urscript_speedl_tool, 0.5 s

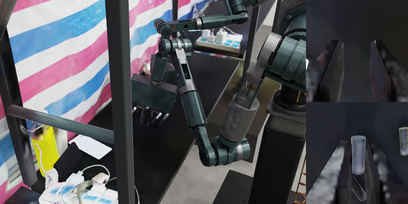R 31 785 1281, -8 100 1, -34 -4 94, 8. L -21 709 994, -20 98 5, 95 21 -21, 17. Camera 816, 0 54 84, 100 -1 0

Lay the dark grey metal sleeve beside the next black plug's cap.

speedl(in_tool([0.023, -0.102, -0.002, -0.01, 0.06, -1.00]), a=5) # right
rq_move(247) # right
speedl(in_tool([0.000, 0.000, 0.000, 0.00, 0.00, 0.00]), a=5) # left
rq_move(201) # left
